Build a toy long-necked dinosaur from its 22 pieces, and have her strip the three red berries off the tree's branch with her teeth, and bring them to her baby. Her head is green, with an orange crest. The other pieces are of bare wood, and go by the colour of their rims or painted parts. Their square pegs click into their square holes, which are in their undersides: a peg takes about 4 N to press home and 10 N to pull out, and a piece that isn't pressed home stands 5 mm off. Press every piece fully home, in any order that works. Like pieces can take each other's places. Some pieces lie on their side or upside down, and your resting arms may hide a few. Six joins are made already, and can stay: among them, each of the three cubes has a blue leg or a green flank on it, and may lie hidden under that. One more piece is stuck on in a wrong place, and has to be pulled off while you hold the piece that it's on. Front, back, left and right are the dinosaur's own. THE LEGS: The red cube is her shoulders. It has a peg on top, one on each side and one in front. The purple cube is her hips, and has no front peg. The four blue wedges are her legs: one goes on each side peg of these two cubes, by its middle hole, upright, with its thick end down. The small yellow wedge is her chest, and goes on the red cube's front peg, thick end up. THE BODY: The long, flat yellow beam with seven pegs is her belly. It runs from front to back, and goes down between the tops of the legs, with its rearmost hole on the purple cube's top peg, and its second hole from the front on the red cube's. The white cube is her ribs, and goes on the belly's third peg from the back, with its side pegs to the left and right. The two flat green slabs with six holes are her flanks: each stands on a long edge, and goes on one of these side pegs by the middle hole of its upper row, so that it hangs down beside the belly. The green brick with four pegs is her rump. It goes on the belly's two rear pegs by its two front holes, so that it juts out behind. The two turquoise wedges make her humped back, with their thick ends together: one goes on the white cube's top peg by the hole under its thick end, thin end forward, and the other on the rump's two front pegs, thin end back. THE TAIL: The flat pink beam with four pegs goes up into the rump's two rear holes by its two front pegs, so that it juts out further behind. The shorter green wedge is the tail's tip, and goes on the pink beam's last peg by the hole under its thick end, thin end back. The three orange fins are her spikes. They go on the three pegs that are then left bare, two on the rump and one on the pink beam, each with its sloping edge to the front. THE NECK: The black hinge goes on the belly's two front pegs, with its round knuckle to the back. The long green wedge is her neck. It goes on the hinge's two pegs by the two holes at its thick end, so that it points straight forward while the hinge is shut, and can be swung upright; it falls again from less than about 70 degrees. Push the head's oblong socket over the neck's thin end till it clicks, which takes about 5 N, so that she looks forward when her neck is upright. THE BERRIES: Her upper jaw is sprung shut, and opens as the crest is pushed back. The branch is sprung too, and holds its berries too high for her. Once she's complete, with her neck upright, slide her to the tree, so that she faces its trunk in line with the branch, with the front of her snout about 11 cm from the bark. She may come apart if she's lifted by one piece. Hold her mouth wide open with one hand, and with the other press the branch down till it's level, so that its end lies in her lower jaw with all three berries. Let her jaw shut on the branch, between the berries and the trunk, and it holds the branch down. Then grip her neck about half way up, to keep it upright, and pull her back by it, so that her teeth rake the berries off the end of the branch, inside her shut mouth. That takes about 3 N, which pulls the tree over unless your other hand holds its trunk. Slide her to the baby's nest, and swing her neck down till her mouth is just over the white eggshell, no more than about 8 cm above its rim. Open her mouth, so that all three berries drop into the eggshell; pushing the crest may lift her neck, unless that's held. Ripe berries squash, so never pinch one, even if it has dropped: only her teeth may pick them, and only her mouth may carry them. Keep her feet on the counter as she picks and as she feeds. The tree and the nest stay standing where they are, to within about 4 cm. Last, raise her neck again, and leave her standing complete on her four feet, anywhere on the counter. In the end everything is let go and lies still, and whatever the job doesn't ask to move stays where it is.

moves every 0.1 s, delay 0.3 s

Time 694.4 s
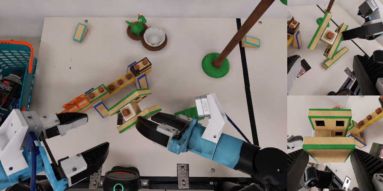C573 R501616271413532538546582535063 L478610262575551544563468429080

R498498497 L501500505522506510500
R499498499 L502500508517504507500
L503501510513502504500
L505501511509500502500
L506502511508500501500
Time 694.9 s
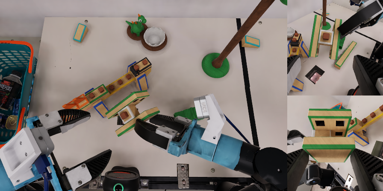C573 R500615270412531535544583536063 L478611262573549547555498416080

L506503511506499501500
L504503510504498501500
L502502509502498500500
L500501508501497499500
L500500508501497498500
